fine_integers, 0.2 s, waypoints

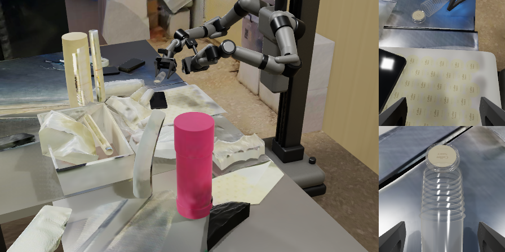R 603 -111 14, 46 66 -59, 82 -57 -1, 60. L 552 172 157, 14 -78 -61, -98 -18 0, 60. Base. Camera 1163 2014 972, -27 -82 -50, -95 31 0
60287,-11065,1352,-21976,-11372,-11153,6050,55240,17163,15745,18454,-15425,9006,5953,0,0,0

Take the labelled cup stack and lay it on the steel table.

59614,-11317,1894,-21869,-11406,-11151,6158,55250,17171,15764,18454,-15427,9006,6116,-8,8,-3
